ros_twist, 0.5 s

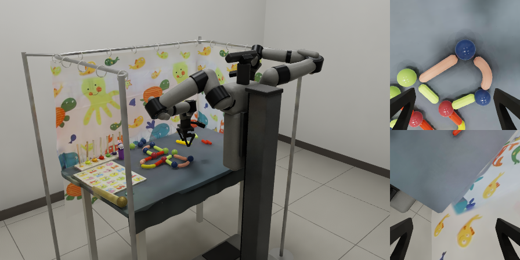R 198 -251 360, 29 1 -96, 62 -76 18, 89. L 307 84 115, 0 -1 -100, -94 34 -1, 86. Camera -1063 1170 821, 72 -60 -34, -64 -77 0

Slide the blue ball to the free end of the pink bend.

right_twist: {linear: {x: 0.000, y: 0.000, z: 0.000}, angular: {x: 0.00, y: 0.00, z: 0.00}}
right_gripper: {position: 0.089}
left_twist: {linear: {x: 0.085, y: 0.071, z: 0.042}, angular: {x: -0.01, y: 0.01, z: 0.00}}
left_gripper: {position: 0.090}
